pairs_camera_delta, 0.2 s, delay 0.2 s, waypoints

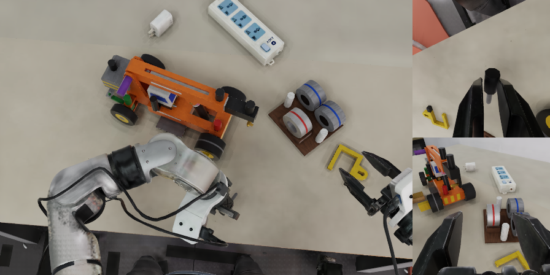R 244 46 801, -60 -67 44, 79 -58 20, 46. L 31 124 866, 31 42 85, -80 -37 48, 12. Camera 935, 0 -32 -95

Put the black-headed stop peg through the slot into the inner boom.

R: position x=+1 y=-1 z=+0 rotation rx=+0.1 ry=+0.0 rz=+0.0 grip=+1 | L: position x=+19 y=-46 z=-44 rotation rx=-16.2 ry=+11.4 rz=-24.9 grip=-12
